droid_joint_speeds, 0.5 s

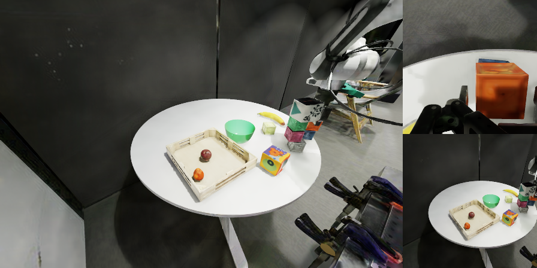R joints -11 32 -23 -118 22 146 -89, 484 -331 97, 0 0 -100, -65 76 0, 80. Camera 277 484 476, 69 -45 -57, -57 -82 -4

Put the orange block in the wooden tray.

[-0.01, 0.03, 0.02, 0.01, 0.01, 0.02, -0.01, 0.09]
